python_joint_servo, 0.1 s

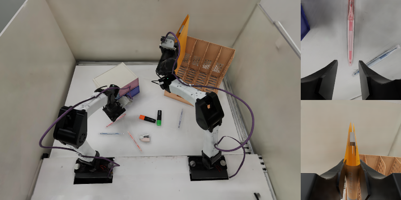R joints 33 116 94 57 52 -35, 524 -129 405, 86 -38 35, -43 -90 9, 20. L joints -18 95 61 -48 3 34, 270 228 60, 10 -10 -99, -79 -62 -1, 41. Camera -171 22 969, 52 -2 -85, -2 -100 1
right.servo_j([0.583, 2.018, 1.633, 1.002, 0.914, -0.606])
right.gripper.move(0.020)
left.servo_j([-0.317, 1.659, 1.057, -0.846, 0.060, 0.586])
left.gripper.move(0.041)

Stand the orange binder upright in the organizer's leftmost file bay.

right.servo_j([0.582, 2.007, 1.635, 0.995, 0.916, -0.601])
right.gripper.move(0.000)
left.servo_j([-0.314, 1.662, 1.029, -0.852, 0.054, 0.598])
left.gripper.move(0.042)
